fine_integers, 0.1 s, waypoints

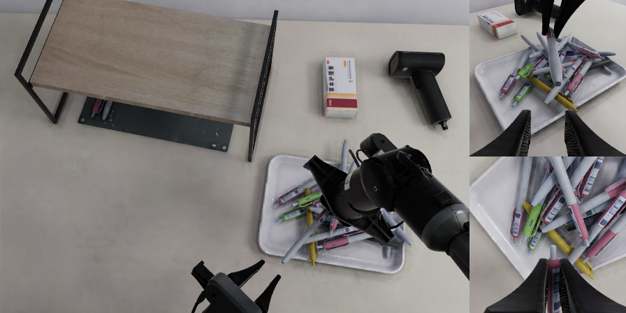R 300 -146 126, 13 16 -98, -65 -73 -20, 9. L 186 -41 117, 70 -61 -37, -66 -75 0, 26. Camera 81 0 877, 37 2 -93, 5 -100 0
29985,-14616,12579,-27507,10540,-978,924,18638,-4111,11692,21727,-8177,14729,2610

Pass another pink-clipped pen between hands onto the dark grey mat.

29954,-14547,12633,-27552,10405,-1000,0,18601,-4335,12141,21593,-8148,14806,2674
